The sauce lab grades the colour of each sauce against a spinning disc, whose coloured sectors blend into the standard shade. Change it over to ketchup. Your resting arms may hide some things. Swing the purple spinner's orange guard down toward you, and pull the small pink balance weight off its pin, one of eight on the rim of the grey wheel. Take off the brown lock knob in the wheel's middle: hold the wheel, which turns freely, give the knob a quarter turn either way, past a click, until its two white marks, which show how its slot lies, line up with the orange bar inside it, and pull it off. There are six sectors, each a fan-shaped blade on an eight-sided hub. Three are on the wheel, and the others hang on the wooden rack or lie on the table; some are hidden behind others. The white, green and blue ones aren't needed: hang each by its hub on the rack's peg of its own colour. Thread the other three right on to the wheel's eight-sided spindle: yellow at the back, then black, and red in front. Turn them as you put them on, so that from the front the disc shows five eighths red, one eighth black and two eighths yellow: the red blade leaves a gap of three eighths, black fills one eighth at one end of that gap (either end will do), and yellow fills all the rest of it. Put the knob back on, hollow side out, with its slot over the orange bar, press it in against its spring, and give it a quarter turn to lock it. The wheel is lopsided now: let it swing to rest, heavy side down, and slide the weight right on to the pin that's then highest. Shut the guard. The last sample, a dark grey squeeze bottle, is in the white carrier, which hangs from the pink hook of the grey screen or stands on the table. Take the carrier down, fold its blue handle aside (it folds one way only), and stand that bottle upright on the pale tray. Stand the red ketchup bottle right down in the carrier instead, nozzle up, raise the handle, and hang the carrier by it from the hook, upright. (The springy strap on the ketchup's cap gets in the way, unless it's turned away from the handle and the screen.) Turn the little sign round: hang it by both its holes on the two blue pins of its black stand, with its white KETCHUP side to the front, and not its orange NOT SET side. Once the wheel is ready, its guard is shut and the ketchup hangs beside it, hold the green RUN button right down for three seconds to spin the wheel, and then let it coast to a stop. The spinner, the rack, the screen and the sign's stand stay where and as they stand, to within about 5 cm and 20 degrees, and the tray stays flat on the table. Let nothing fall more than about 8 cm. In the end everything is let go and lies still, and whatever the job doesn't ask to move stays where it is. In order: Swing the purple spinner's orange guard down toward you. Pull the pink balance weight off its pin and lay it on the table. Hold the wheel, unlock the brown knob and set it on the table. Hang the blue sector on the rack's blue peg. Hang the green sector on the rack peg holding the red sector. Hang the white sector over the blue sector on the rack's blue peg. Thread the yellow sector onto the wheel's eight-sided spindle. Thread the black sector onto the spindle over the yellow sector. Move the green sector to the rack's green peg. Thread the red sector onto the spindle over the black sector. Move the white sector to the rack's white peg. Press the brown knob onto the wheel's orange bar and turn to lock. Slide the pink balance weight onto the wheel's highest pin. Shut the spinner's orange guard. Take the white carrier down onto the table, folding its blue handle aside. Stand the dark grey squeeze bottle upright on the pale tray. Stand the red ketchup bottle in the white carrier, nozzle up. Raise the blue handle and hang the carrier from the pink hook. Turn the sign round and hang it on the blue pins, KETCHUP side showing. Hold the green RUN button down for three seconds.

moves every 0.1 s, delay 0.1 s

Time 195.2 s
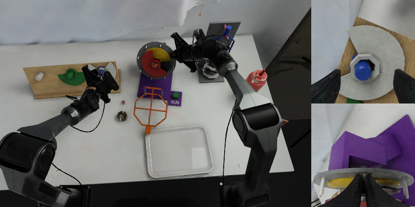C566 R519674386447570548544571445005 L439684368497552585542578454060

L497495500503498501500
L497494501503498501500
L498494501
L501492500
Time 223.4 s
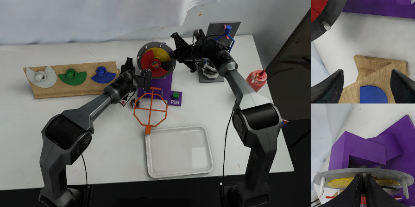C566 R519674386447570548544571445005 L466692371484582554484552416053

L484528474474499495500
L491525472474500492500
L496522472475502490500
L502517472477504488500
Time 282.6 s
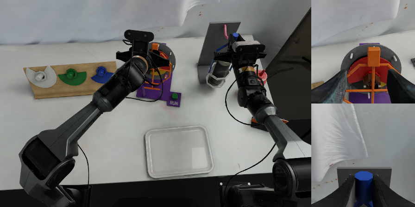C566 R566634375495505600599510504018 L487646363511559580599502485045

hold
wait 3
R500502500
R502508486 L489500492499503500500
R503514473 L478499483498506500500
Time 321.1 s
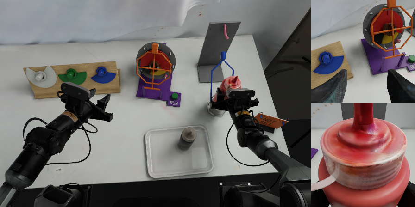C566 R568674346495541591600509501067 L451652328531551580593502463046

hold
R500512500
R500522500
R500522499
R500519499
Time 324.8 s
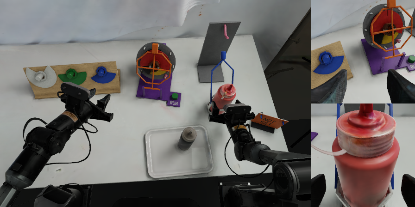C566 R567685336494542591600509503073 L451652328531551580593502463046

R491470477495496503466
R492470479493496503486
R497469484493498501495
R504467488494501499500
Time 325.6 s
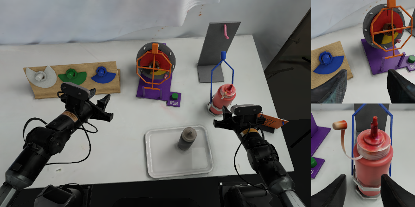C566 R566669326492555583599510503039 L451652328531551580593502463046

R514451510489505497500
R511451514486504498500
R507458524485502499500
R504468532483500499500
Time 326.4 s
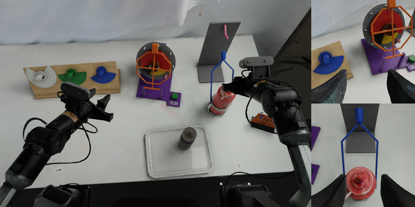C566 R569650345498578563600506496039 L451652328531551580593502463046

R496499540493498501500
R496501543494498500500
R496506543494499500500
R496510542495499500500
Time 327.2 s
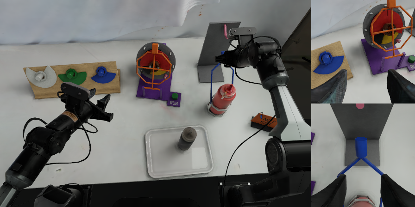C566 R567658369497586551600505497039 L451652328531551580593502463046

R498506518500500500500
R499505516
R499502514
R499500512
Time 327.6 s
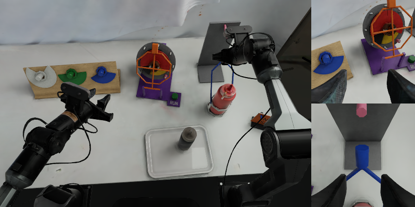C566 R567663373497587549600505497039 L451652328531551580593502463046

R499498512502500500500
R500497513
R500497513
R500498511
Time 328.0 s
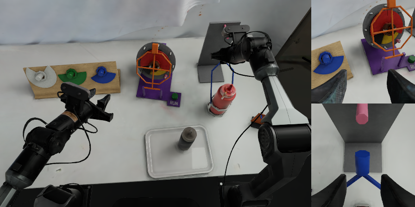C566 R566665376497588548600505497039 L451652328531551580593502463046

R500497509
R500494507
R500492506
R500491506
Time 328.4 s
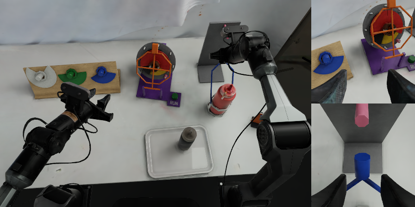C566 R566666377497588547600505497039 L451652328531551580593502463046

R500491506
R500491506
R500493505
R500496503
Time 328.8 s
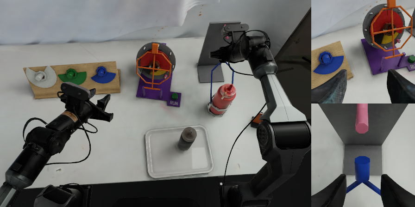C566 R566664378497587549600505497039 L451652328531551580593502463046

R500498501
hold
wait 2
R499507506
R499515512
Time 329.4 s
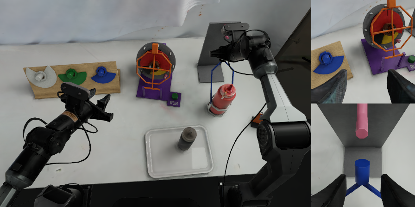C566 R566664378497587550600505497039 L451652328531551580593502463046

R499516513501500500500
R499515510
R499510505
R499508502
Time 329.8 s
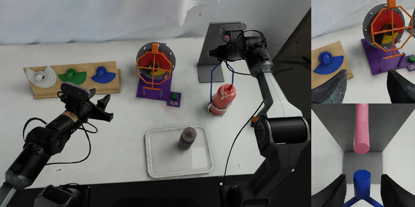C566 R566668382497586552600505497039 L451652328531551580593502463046

R499506501
R499506499
R499506499499499500469
R500505499499499500469
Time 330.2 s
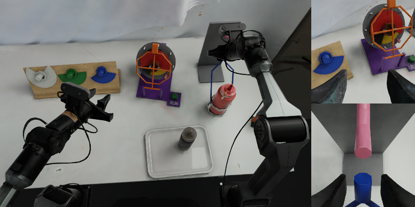C566 R566668383497585552600505497026 L451652328531551580593502463046

R500505499499500500482
R499505498499500500491
R499505498499500500491
R500504498499500500491
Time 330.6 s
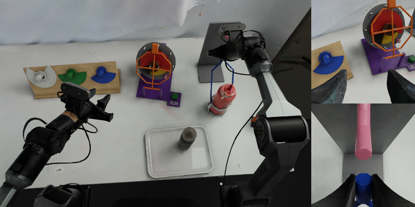C566 R566668383497585552600505497018 L451652328531551580593502463046

R500496490506500500490
R501487481513499501490
R501481474518499501490
R501480471519500501490
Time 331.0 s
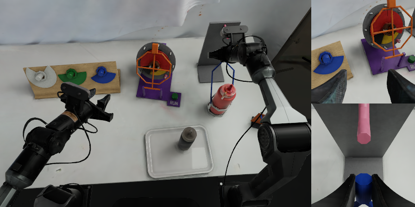C566 R566663379496578563600507498018 L451652328531551580593502463046

R501482470520500500490
R501484469520500501490
R502485467520500501490
R502487467520500500490
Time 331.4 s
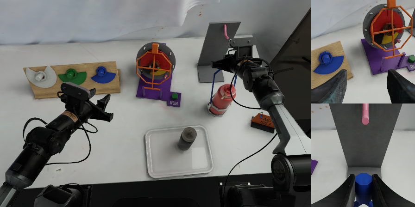C566 R566655368495560580600508501018 L451652328531551580593502463046

R501492472516500500490
R501495477513500501490
R501497480510500500490
R501498481510501501490
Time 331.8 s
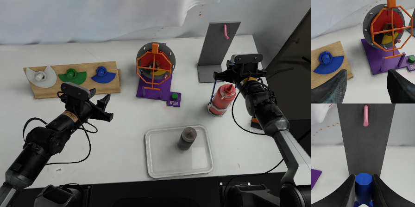C566 R566651360493544590600509503018 L451652328531551580593502463046

R502498475513501501490
R503497469516502501490
R503498466519501501490
R503500464520501501490
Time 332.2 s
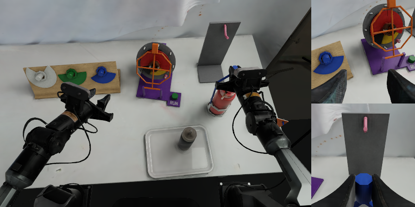C566 R567648348494523597599510504018 L451652328531551580593502463046

R502501476513500501490
R501502487506500500490
R500503496
R501503498
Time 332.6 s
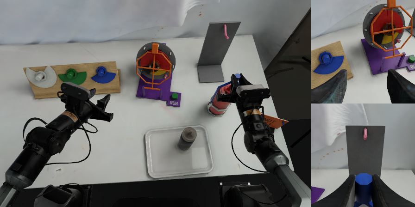C566 R567648344493514599599509505018 L451652328531551580593502463046

R501486505
R501469512
R501467525498501500490
R501465536500502500490
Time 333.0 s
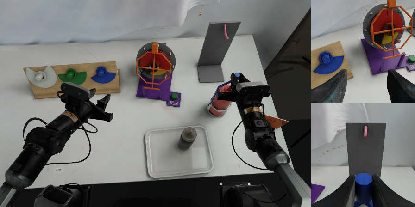C566 R567648347493522597599509505018 L451652328531551580593502463046

R501464540504502500490
R500463543507502500490
R499464543508501500490
R499466541507501500490
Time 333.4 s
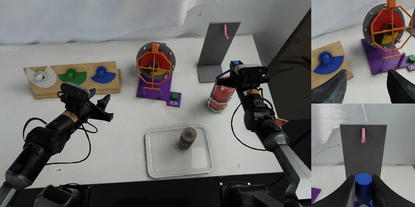C566 R567646359495526596600509503018 L451652328531551580593502463046

R499468530507501500490
R500469525508501500490
R500471523508501500490
R501471523508501501490
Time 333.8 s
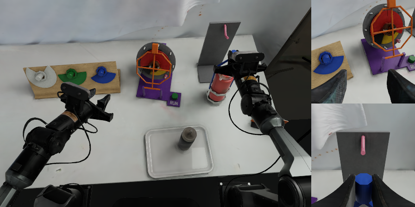C566 R567645368496527596600509502018 L451652328531551580593502463046

R501470520508501500490
R501469517509501501490
R501469515509500500490
R501469514509500500490
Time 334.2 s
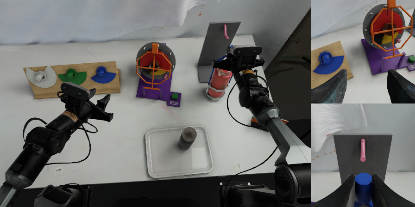C566 R566646373496528596600509502018 L451652328531551580593502463046

R500468514509500500490
R502468514509501501490
R502468512509501501490
R502469509509501501490
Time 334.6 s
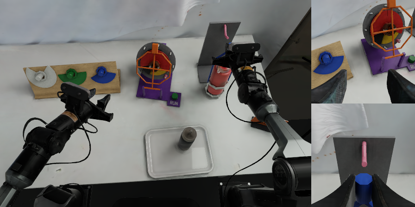C566 R566646376495528596600509502018 L451652328531551580593502463046

R502469506509501501490
R502469505509501500490
R502468505509501500490
R502468505509501501490
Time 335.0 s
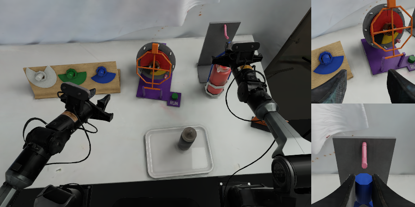C566 R566645376495527596600509502018 L451652328531551580593502463046

R502472504508501501490
R502480501506501500490
R502487500504501500490
R501491499
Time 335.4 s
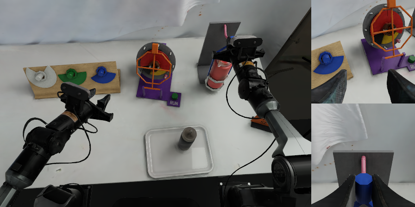C566 R566640377496523597600509502018 L451652328531551580593502463046

R500494499
R500496499
R500497499
hold
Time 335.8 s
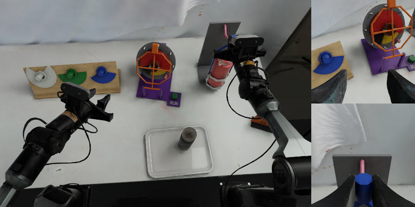C566 R566638377496521598600509502018 L451652328531551580593502463046

hold
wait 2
R500498509499499500490
R499495517498499500490
R500497521
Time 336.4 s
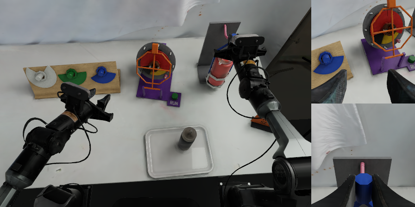C566 R566635379496519598600509503018 L451652328531551580593502463046

R501505520496500500490
R502512519495500501490
R501515519495500500490
R502516519496500501490
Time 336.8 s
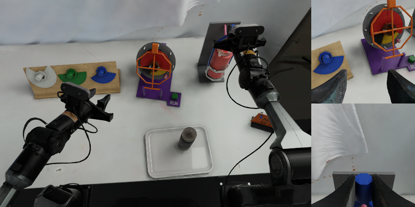C566 R565634385495520598600509503018 L451652328531551580593502463046

R502517519497500500490
R502515513
R502515511
R502514510
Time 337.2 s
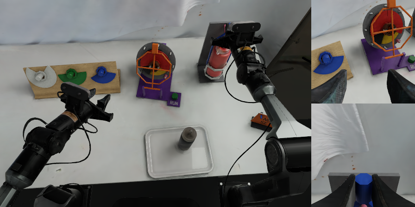C566 R565637389495522597600509503018 L451652328531551580593502463046

R502512511
R503511509
R503511507
R503512505
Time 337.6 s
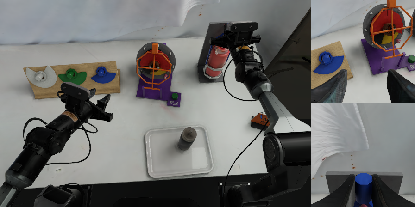C566 R565640392495522597600509503018 L451652328531551580593502463046

R502514505
R502515504
R502514503
R502513502
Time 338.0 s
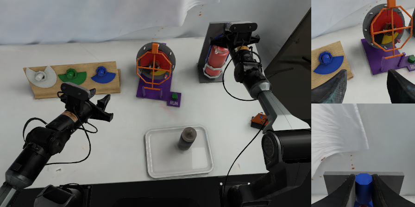C566 R565640392495520598600509503018 L451652328531551580593502463046

R502512501
R502512501
R502512501
R502512501
R502511501
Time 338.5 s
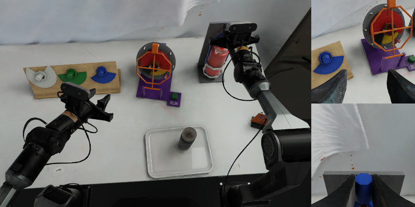C566 R565642393495521598600509503018 L451652328531551580593502463046

R502507500
R501504500
R501504500
R501503500
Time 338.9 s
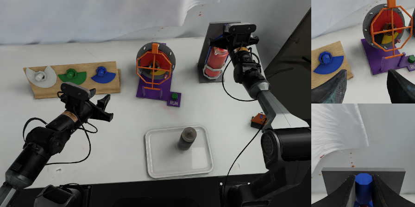C566 R565642393495521598600509503018 L451652328531551580593502463046

R501503500
R501503500
R501503500
R501503500
R501503500
R501502500
R501502500
R501502500
R501502500
R501502500
R501502500
R501502500
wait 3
R501501500499501500524
R501501500499501500524
R500501500499500500517
R495501500
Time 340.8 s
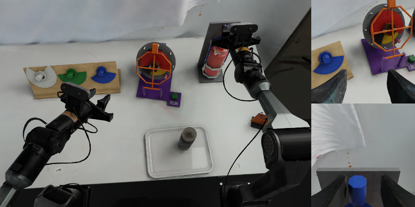C566 R567642393497521598600509501040 L451652328531551580593502463046

R494501500
R494501500
R494502500
R495502500
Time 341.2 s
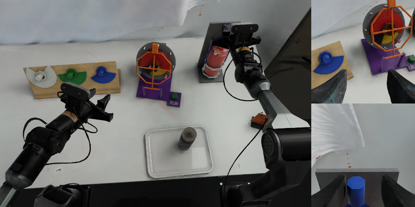C566 R567642393497521598600509501040 L451652328531551580593502463046

R497502500
R498502500
hold
hold
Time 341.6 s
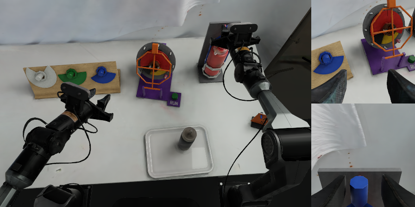C566 R566642393496522598600509502040 L451652328531551580593502463046

hold
R499498485
R499495470
R499492461
R508498463498500495500
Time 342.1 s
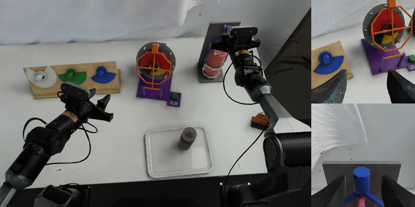C566 R566642386495523597600509503040 L451652328531551580593502463046

R517506468494501490500
R524518478489501485500
R529527485485500481500
R530530488483499480500
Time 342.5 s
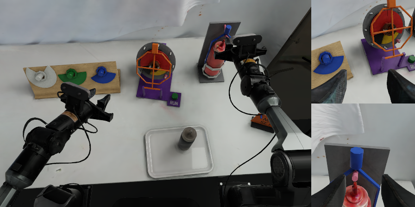C566 R570646379498532595600497503040 L451652328531551580593502463046

R531530488483499481500
R530528487483498481500
R531526487483497481500
R531527486482496482500
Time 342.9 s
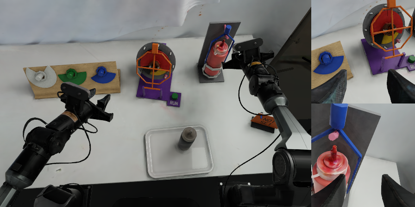C566 R578656376504549587597478508040 L451652328531551580593502463046

R531529484481495482500
R529529481481493484500
R529529479480493485500
R528528477480492486500
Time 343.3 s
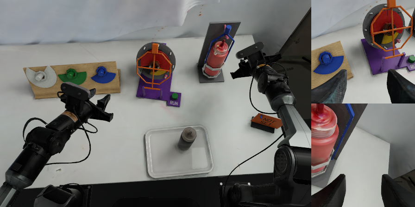C566 R587665371509565576590462522040 L451652328531551580593502463046

R527527475480492488500
R527526472479491488500
R526524471479490489500
R525523469479489490500
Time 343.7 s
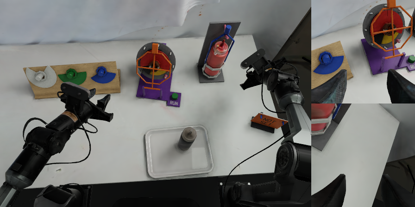C566 R595673363512578561582457539040 L451652328531551580593502463046

R524523467479489491500
R523522464478488492500
R522520462478487494500
R520518460478486495500
